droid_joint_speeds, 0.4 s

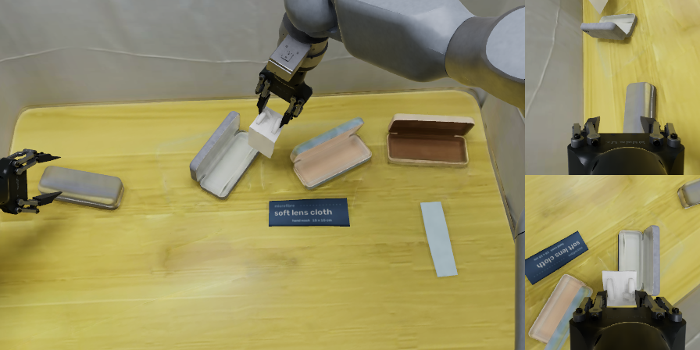R joints 32 63 -98 57 25 22 -57, 628 -216 152, 5 22 -97, 77 61 18, 41. L joints 8 -42 42 -65 3 -22 41, 664 181 124, 39 -59 -71, -70 30 -64, 64. Camera 90 0 1012, 44 -16 -88, -35 -94 0

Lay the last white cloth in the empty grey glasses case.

[0.06, 0.03, -0.01, 0.42, -0.12, -0.42, 0.26, 0.70, 0.00, 0.00, 0.00, 0.00, 0.00, 0.00, 0.00, 0.38]
